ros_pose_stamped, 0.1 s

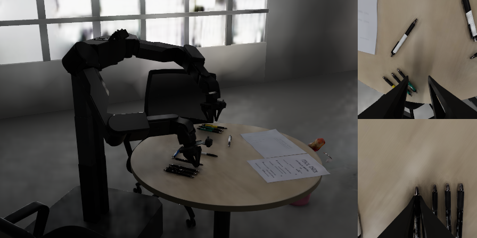R 526 -171 18, 34 -5 -94, -12 -99 1, 9. L 500 174 102, 10 -8 -99, -62 -78 0, 41. Camera 993 -1665 797, -32 88 -34, 94 34 0
right_pose: {position: {x: 0.5261, y: -0.1707, z: 0.0176}, orientation: {x: 0.983, y: -0.060, z: 0.172, w: 0.014}}
right_gripper: {position: 0.0095}
left_pose: {position: {x: 0.4999, y: 0.1736, z: 0.1015}, orientation: {x: 0.942, y: -0.330, z: 0.063, w: 0.021}}
left_gripper: {position: 0.0406}

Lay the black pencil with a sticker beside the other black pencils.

right_pose: {position: {x: 0.5268, y: -0.1702, z: 0.0166}, orientation: {x: 0.983, y: -0.061, z: 0.172, w: 0.014}}
right_gripper: {position: 0.0229}
left_pose: {position: {x: 0.5000, y: 0.1735, z: 0.1015}, orientation: {x: 0.942, y: -0.330, z: 0.063, w: 0.021}}
left_gripper: {position: 0.0417}
